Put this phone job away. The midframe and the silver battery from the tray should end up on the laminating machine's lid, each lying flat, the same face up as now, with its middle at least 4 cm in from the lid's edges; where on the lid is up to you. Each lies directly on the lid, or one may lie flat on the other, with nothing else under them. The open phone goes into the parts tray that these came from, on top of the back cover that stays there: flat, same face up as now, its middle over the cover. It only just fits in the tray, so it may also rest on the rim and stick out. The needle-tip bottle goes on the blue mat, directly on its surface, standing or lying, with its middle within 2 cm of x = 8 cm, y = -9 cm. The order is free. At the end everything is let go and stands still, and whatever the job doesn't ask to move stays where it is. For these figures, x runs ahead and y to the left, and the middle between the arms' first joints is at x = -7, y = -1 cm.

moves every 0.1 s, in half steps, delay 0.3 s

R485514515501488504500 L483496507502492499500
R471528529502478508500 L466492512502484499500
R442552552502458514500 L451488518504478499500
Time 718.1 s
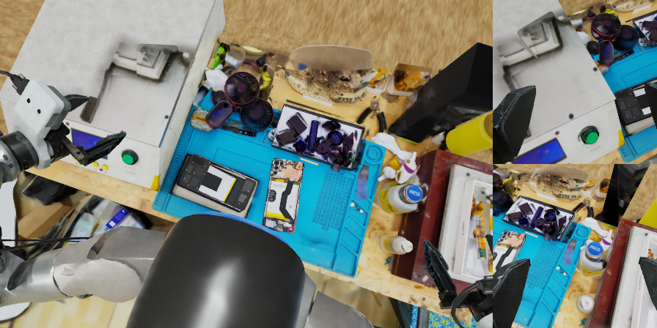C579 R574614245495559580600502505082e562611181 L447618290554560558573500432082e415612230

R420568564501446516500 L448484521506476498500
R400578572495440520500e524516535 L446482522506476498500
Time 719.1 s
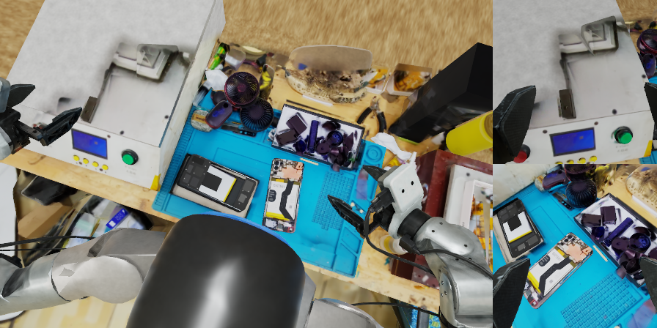C579 R538638270441559555576519562082e573616202 L426614298535556575591498459082e415609228

R360574496489466484500 L485492506503494503500
R364572489496468478500 L499494502
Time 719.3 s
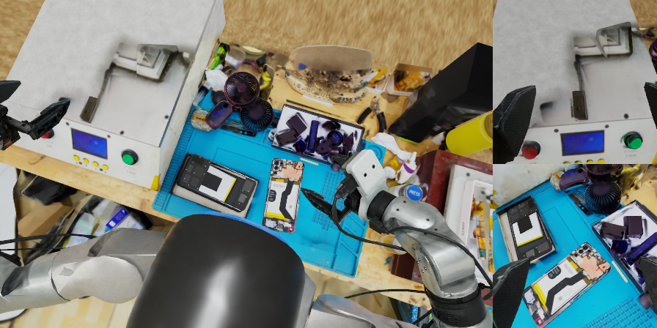C579 R526642274436559548570519569082e574619213 L422613299530555578594498465082e415608228

R369570491504470476500 L501494502
R378568489513472473500 L501494502
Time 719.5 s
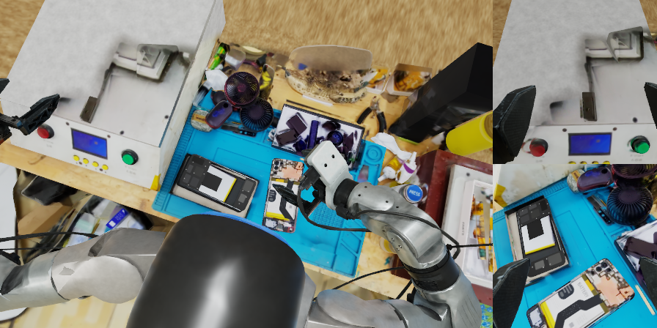C579 R513648275433562541563519575082e571625225 L420613300528554579595498468082e415608229

R386566493522472473500 L501494502e500490494
R413556495523476477500 L501494502e502490493
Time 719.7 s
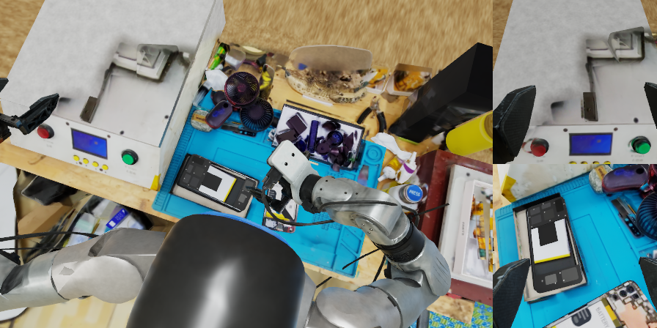C579 R500653274433566534557516581082e565630235 L420613300528555579595498468082e415608229

R437546499522478483500 L504494501
R467524501516486491500 L502494501
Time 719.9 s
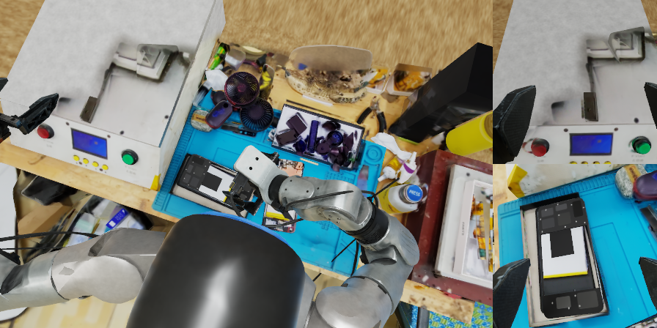C579 R490659273435569532551509586082e557635241 L419613300526555579595500469082e415607228

R479502500512490499500
R487490499507494502500
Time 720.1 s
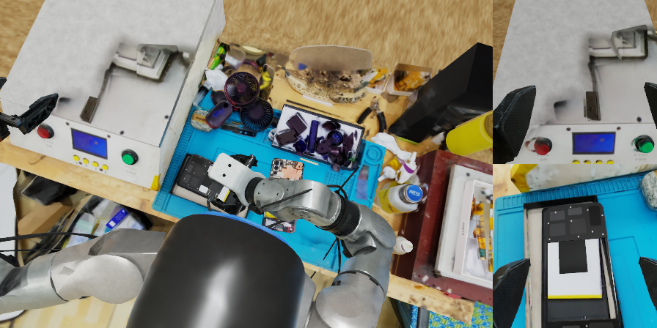C579 R485665273438572531546501589082e552636244 L420612300527555579595500468082e415607228

R488484501505496503500
R490484501505496503500
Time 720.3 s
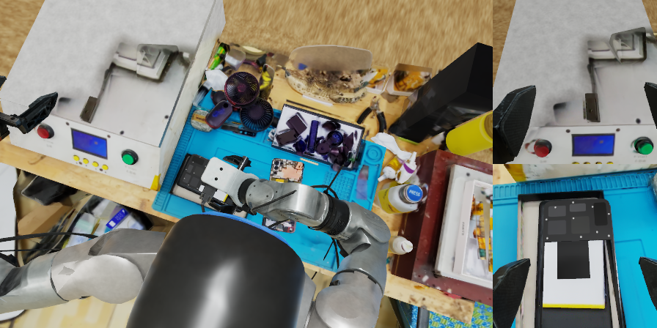C579 R483667273439573532544498590082e551637245 L420612300527554580595500468082e415607228

R490484501505496503500
R494488500
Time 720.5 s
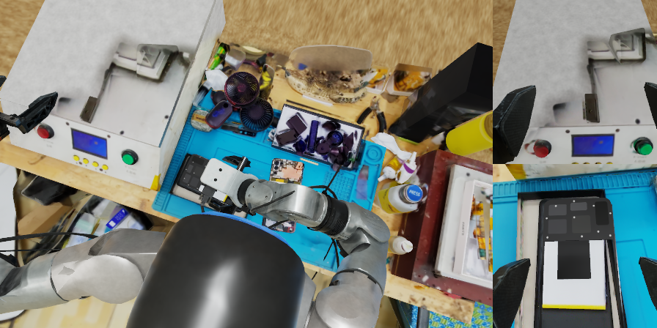C579 R483667273439572532544498590082e551637245 L420612300527554580595500468082e415607228

R496492499
R498496499
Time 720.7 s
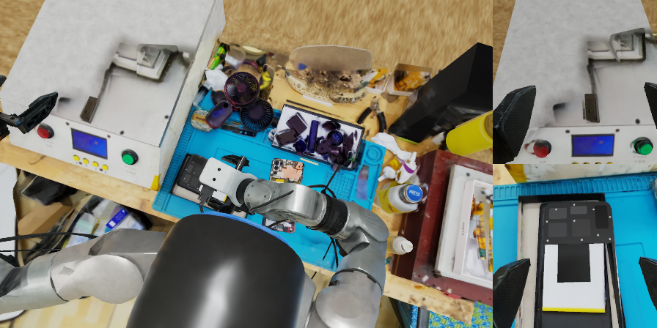C579 R483666273438572532543497590082e551637245 L420612300527554580595500468082e415607228

hold
hold
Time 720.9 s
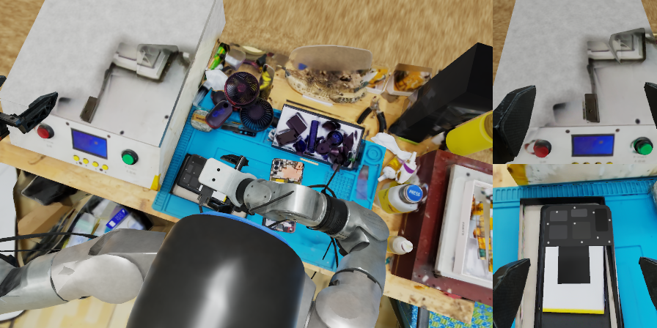C579 R482666273438571532543497590082e551636246 L420612300527554579595500468082e415607228

hold
R490512503
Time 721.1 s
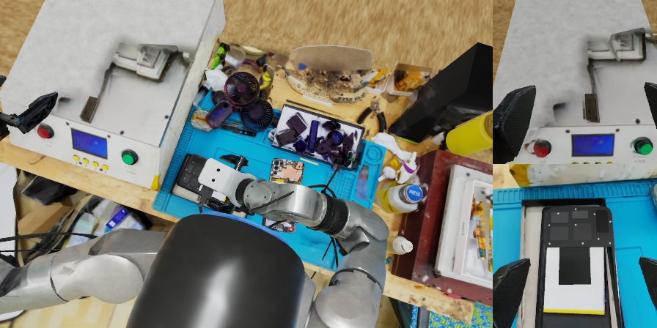C579 R482666273438571532543497590082e551636246 L420612300527554579595500468082e415607228

R483524505500498500500
R485536506
R493538504
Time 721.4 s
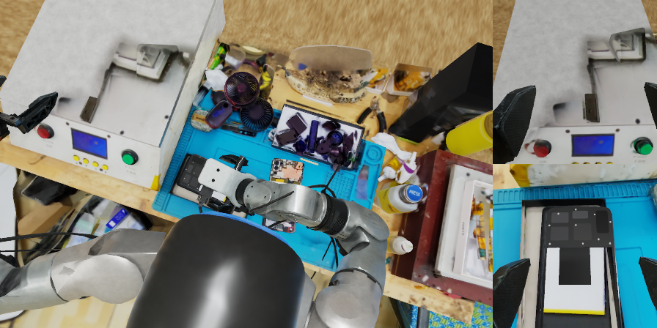C579 R482666273437571532543497590082e550637246 L420612300527554579595500468082e415607228

R499534502
R500530500
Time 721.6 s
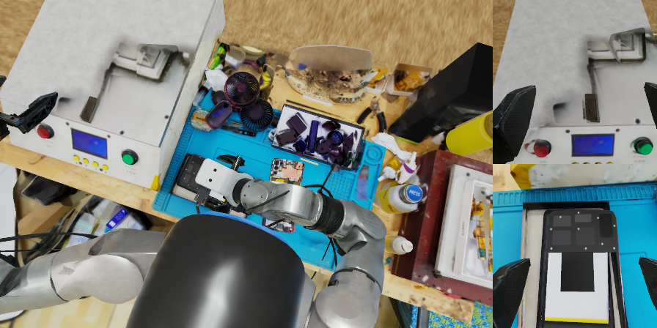C579 R480668273437571531542497591082e549637246 L420612300527554579595500468082e415607228

R502520501
R502512501
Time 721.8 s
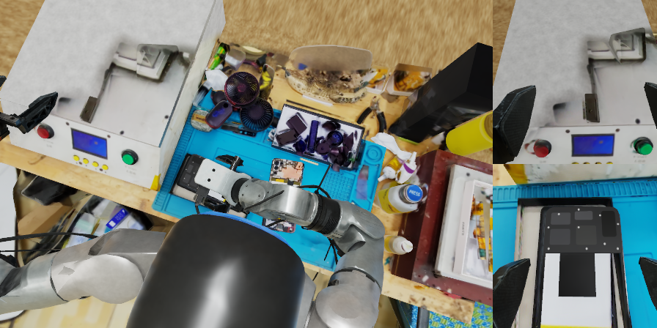C579 R479671274437571531542497591082e549638245 L420612300527554579595500468082e415607228

R502508499
R502506499
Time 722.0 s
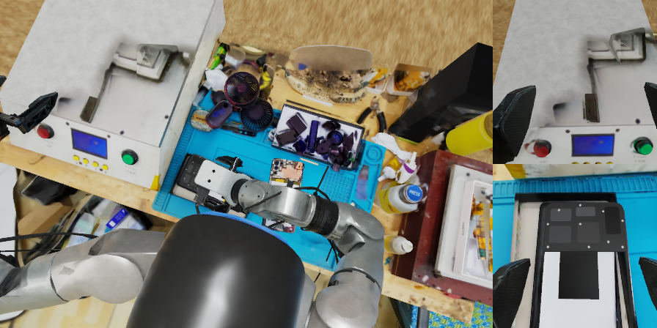C579 R479673274437571532542497591082e549638245 L420612300527554579595500468082e415607228

R502506499
R502506499
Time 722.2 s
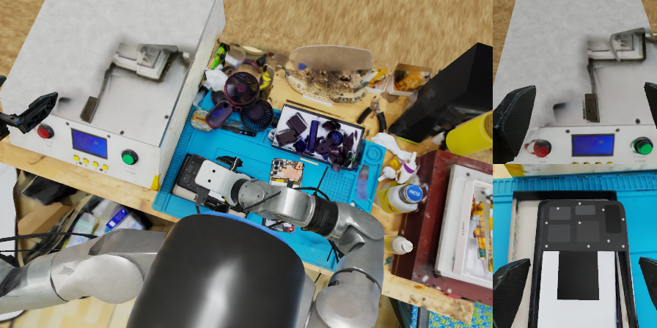C579 R479673274437571532542497591082e549638245 L420612300527554579595500468082e415607228

R502504499500500500474
R502502499500500500474
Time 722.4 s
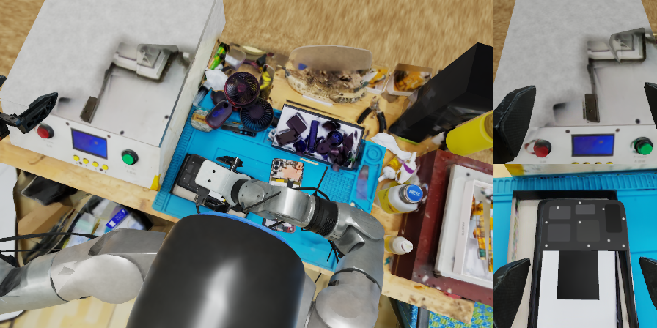C579 R480673274437571532542496591082e549638245 L420612300527554579595500468082e415607228

R502502499500500500485
R502502499500500500486
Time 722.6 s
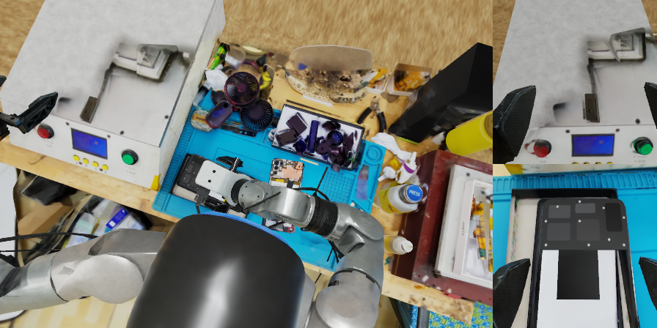C579 R480673274437571532542497591072e549638245 L420612300527554579595500468082e415607228

R502502499500500500486
R502500499500500500486
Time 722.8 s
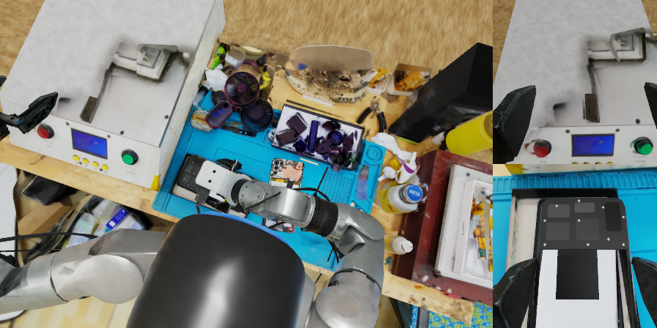C579 R480673274437571532542497591071e549638244 L420612300527554579595500468082e415607228

hold
hold
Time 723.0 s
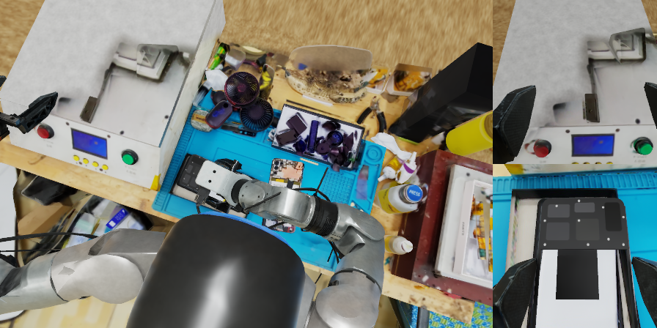C579 R480673274437571532542497591071e550638244 L420612300527554579595500468082e415607228

hold
hold
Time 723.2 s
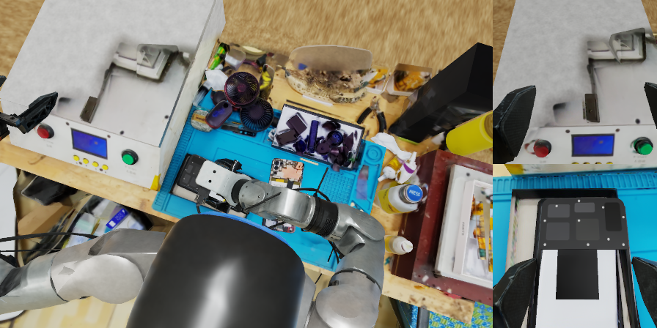C579 R480673274437571532542497591071e550638244 L420612300527554579595500468082e415607228

R500488500
R500476500
R501452502
R497434505
R499402519501496510490
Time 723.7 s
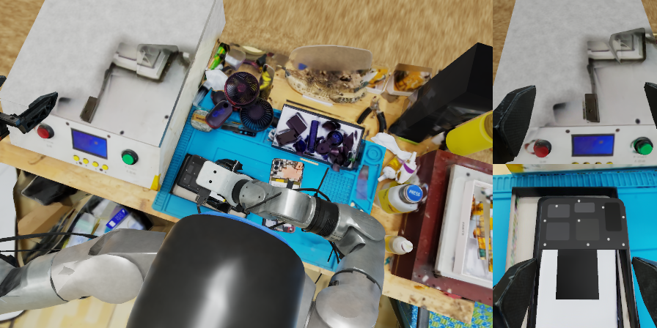C579 R480673273437571532542497591071e550638245 L420612300527554579595500468082e415607228

R505382532500496515490
R491372557499496517490
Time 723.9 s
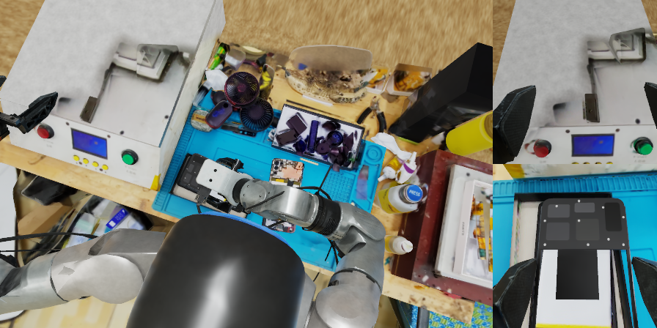C579 R480668274437571532542496591071e549637246 L420612300527554579595500468082e415607228

R477378573497498518490
R443404585491506513490
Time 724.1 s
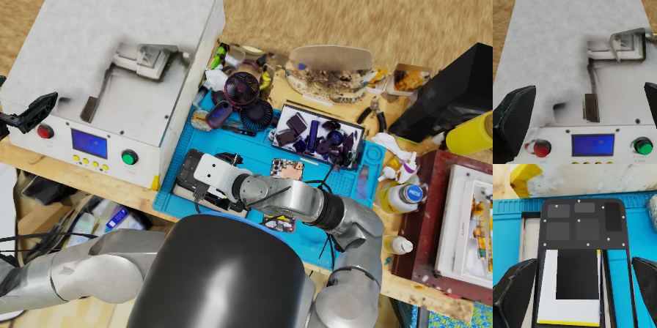C579 R481658277435569532541497591071e548634250 L420612300527554579595500468082e415607228

R424426592489514505490
R397450585487520497490e387416551
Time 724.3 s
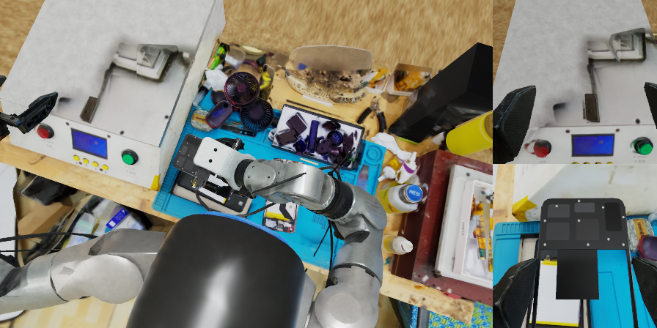C579 R479647283431565531539498592071e546628255 L420612300527554579595500468082e415607228

R396470588487528491490e378408530
R389494579489536491490
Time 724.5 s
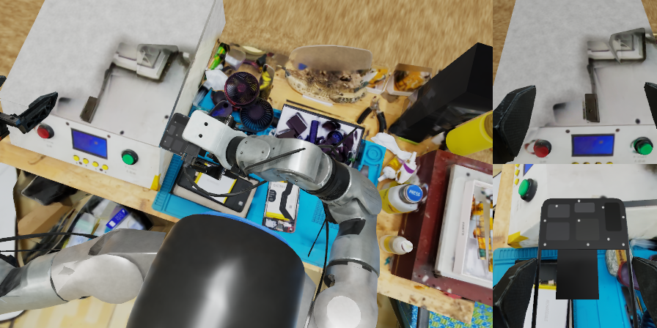C579 R471639289430564530540501591071e539622261 L420612300527554579595500468082e415607228

R400516578490544488490
R431536559494536493490
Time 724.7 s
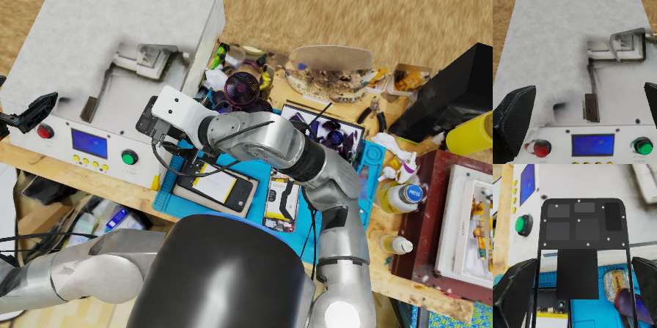C579 R461635296433567532545502589071e527614264 L420612300527554579595500468082e415607228

R466550543497528497490
R504548536500520500490
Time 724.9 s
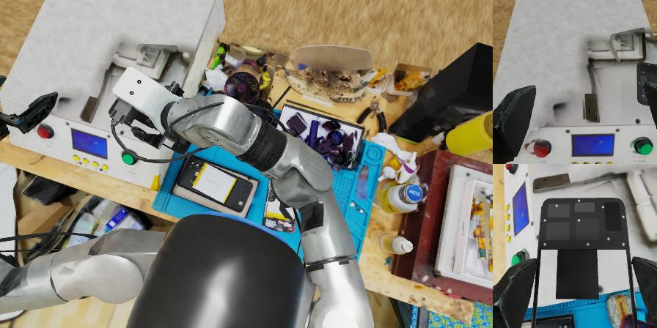C579 R449636300439571535552503585071e514607263 L420612300527554579595500468082e415607228

R504532522504510499490
R504514513506504500490
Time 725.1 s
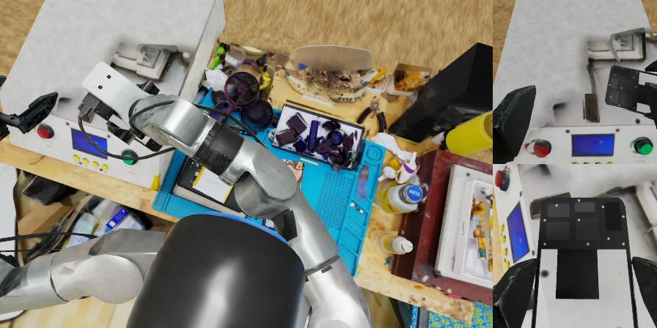C579 R445641304443572539560505580071e506604260 L420612300527554579595500468082e415607228

R502506508
R502498508
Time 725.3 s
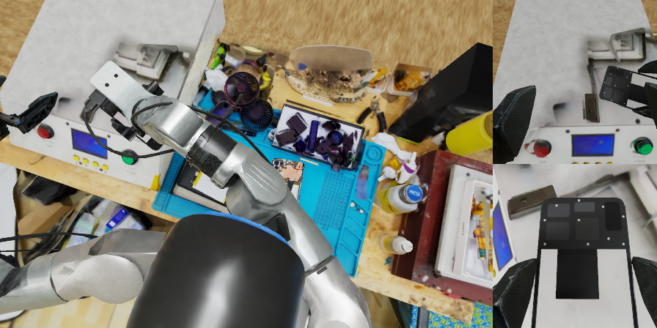C579 R445644305444572541563505578071e505605259 L420612300527554579595500468082e415607228

R503496510
R504496507504500499514
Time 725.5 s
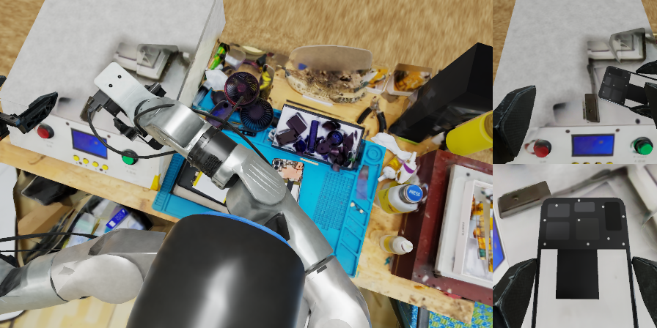C579 R445645305444572541563505577071e505606259 L420612300527554579595500468082e415607228

R504496505502500499511
R501496502502500499509
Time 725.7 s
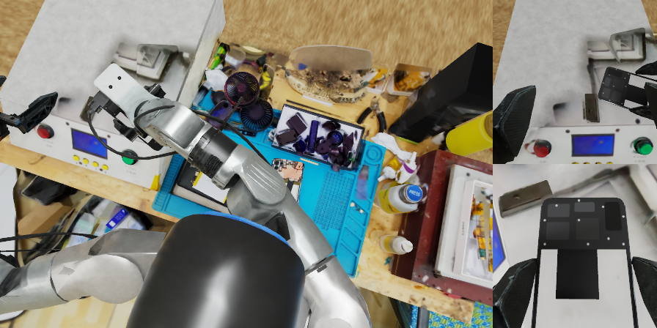C579 R445645305444572542563504577071e505606259 L420612300527554579595500468082e415607228

hold
hold
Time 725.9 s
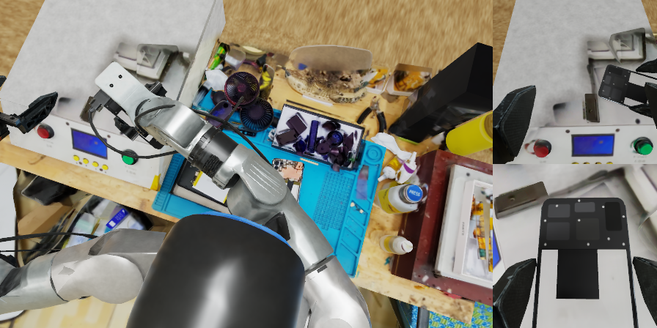C579 R445645306444571543563503577080e505606259 L420612300527554579595500468082e415607228

hold
hold
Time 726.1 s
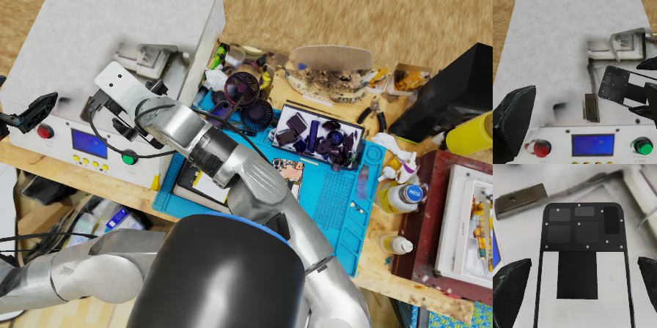C579 R445645306444571543563503577081e505606259 L420612300527554579595500468082e415607228

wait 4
R500490500
R500478500
R507474494502492501500
R514476490507486504500
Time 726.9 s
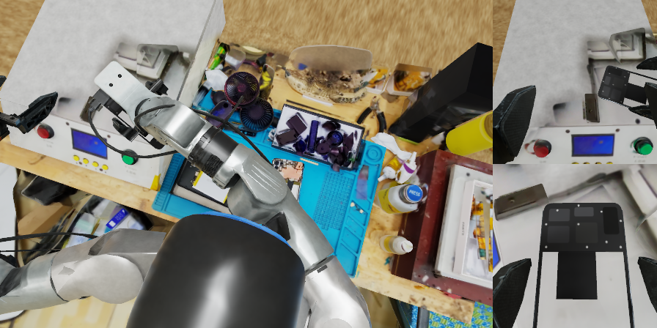C579 R445644306445571543563502577081e505605259 L420612300527554579595500468082e415607228

R533482476517470510486
R547486460525456514487
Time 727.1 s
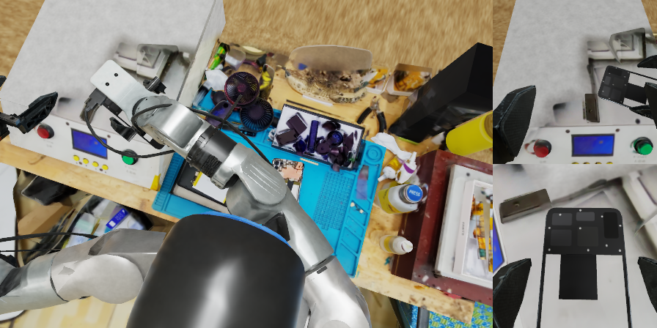C579 R445642306445571543563502578081e506605260 L420612300527554579595500468082e415607228

R564494434524448518492
R573494421520446519500
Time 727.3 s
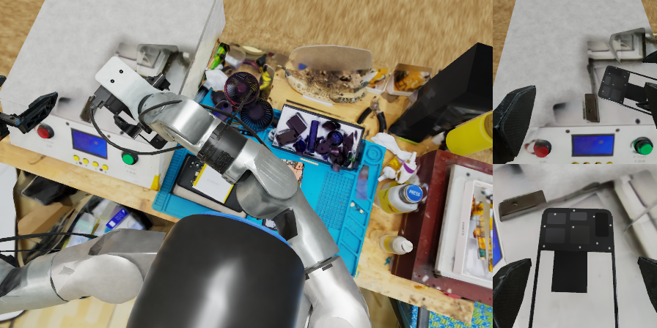C579 R448640306440568542558501581076e513609263 L420612300527554579595500468082e415607228

R585502418510460514500
R581506413502470508500
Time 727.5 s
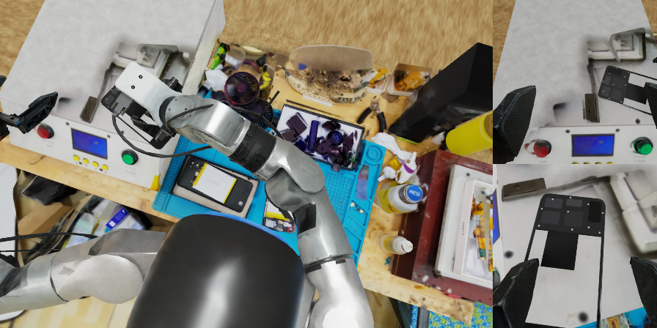C579 R457641303433563539548497588068e526615264 L420612300527554579595500468082e415607228

R573520407493486498500
R574534408489498491500e559544452
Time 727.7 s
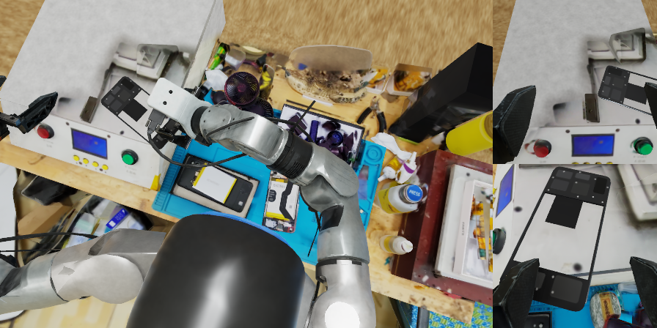C579 R467643298427559533538495592068e538619262 L420612300527554579595500468082e415607228

R561550408484510482500e529556454
R557560415487518475500
